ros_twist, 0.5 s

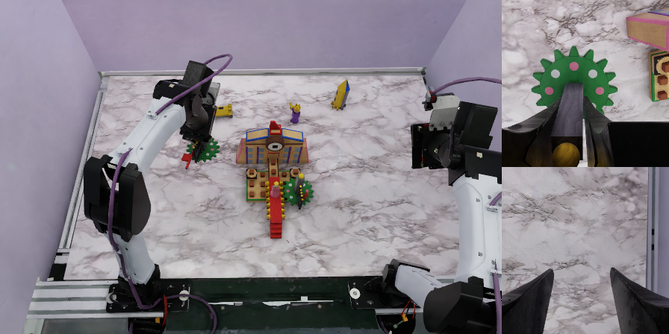R 280 -375 224, 70 -12 -70, 1 -99 17, 56. L 377 174 143, 37 -10 -92, -23 -97 1, 18. Camera -166 52 944, 50 -1 -87, -1 -100 0

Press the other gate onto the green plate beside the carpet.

right_twist: {linear: {x: 0.000, y: 0.000, z: 0.000}, angular: {x: 0.00, y: 0.00, z: 0.00}}
right_gripper: {position: 0.056}
left_twist: {linear: {x: -0.079, y: -0.093, z: 0.019}, angular: {x: 0.01, y: -0.06, z: 0.16}}
left_gripper: {position: 0.000}
